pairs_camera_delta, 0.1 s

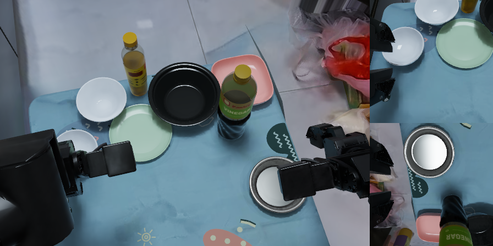R 245 53 847, -9 -4 100, -20 -98 -6, 28. L -217 86 873, -9 7 99, 21 98 -5, 27. Camera 921, 0 -42 -91

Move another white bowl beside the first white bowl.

R: position x=+0 y=+0 z=+0 grip=+1 | L: position x=-1 y=+4 z=+10 rotation rx=-0.2 ry=+0.0 rz=-0.2 grip=+1
